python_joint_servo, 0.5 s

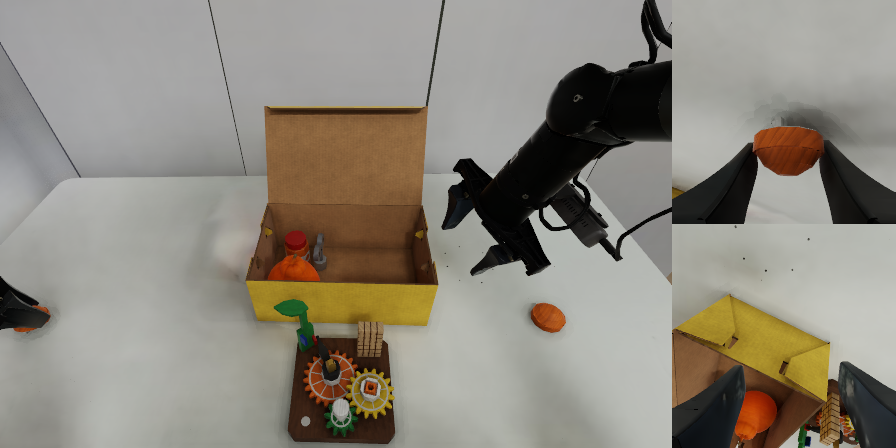R joints 12 98 -67 16 51 70, 352 -191 134, 17 25 -95, -91 -33 -25, 67. L joints 42 117 -67 -34 51 -80, 326 455 27, 23 -35 -91, 61 78 -15, 45. Camera 15 -16 491, 73 1 -68, -1 -100 -2
right.servo_j([0.206, 1.713, -1.167, 0.279, 0.885, 1.214])
right.gripper.move(0.067)
left.servo_j([0.729, 2.043, -1.177, -0.588, 0.889, -1.394])
left.gripper.move(0.045)

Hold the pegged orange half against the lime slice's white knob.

right.servo_j([-0.192, 1.635, -0.835, 0.596, 0.702, 1.345])
right.gripper.move(0.069)
left.servo_j([0.670, 2.092, -1.235, -0.461, 1.009, -1.153])
left.gripper.move(0.000)
